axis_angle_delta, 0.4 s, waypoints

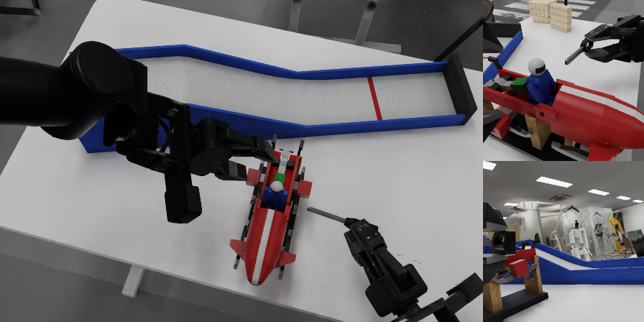R 433 -89 123, 69 72 -1, -10 9 -99, 24. L 483 100 152, 29 -71 -64, -31 56 -77, 61. Camera 151 7 853, 42 15 -90, 33 -94 0

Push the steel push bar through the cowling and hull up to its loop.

right position: -0.3 2.0 -1.5; rotation: -0.41 -0.73 0.54 9.0; gripper: 0.0
left position: 0.0 0.0 0.0; rotation: 0.38 0.61 -0.69 0.1; gripper: 6.1
